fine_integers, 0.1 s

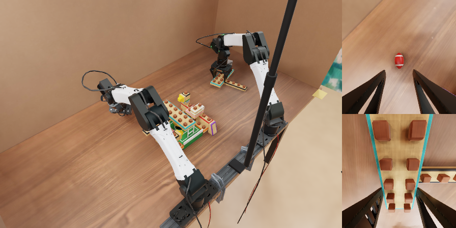R 423 -413 36, -3 1 -100, -97 -23 2, 63. L 559 159 60, 36 -44 -82, -77 -64 0, 54. Camera -251 601 912, 52 -48 -70, -68 -73 0
42314,-41289,3566,24560,-19432,-428,6306,55906,15935,6047,25132,-11808,7855,5433

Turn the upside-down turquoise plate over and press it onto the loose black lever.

42413,-41190,3764,24644,-19364,-490,5014,55890,15948,6032,25141,-11805,7843,5432
